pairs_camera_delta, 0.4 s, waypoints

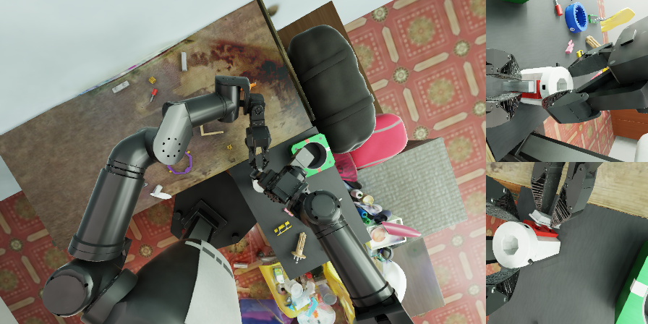R 67 82 750, -18 9 98, 73 68 7, 63. L 63 21 774, 9 80 59, -100 9 2, 17. Camera 819, 0 11 -99

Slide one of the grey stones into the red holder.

R: position x=-1 y=-1 z=+7 rotation rx=+0.1 ry=+0.0 rz=+0.4 grip=-41 | L: position x=-2 y=+2 z=+1 rotation rx=+0.1 ry=-0.2 rz=-0.2 grip=-17
